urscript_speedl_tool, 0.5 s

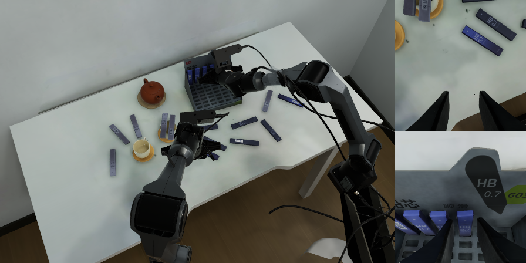R 60 1034 927, -31 57 76, 93 1 37, 26. L -13 977 549, 1 95 30, 100 -3 9, 31. Camera 1123, 0 84 54, 100 0 0

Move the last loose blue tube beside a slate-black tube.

speedl(in_tool([-0.011, 0.007, -0.052, -0.03, -0.02, 0.07]), a=5) # right
rq_move(172) # right
speedl(in_tool([0.017, 0.012, 0.028, 0.06, -0.05, -0.24]), a=5) # left
rq_move(176) # left
